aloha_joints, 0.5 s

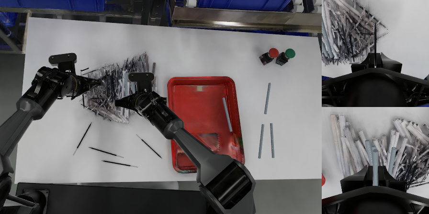R joints 43 119 -83 -7 41 38, 357 8 63, 32 16 -94, -18 98 10, 8. L joints -18 103 -69 -1 47 -29, 370 193 91, 25 -8 -96, -21 97 -13, 2. Camera 149 23 863, 23 -12 -97, 7 -99 14
[-0.313, 1.794, -1.198, -0.011, 0.814, -0.500, 0.03, 0.755, 2.074, -1.455, -0.118, 0.708, 0.665, 0.09]

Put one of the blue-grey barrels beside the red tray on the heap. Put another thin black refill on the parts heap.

[-0.482, 2.055, -1.516, 0.052, 0.840, -0.683, 0.00, 0.768, 2.100, -1.495, -0.105, 0.710, 0.655, 0.00]
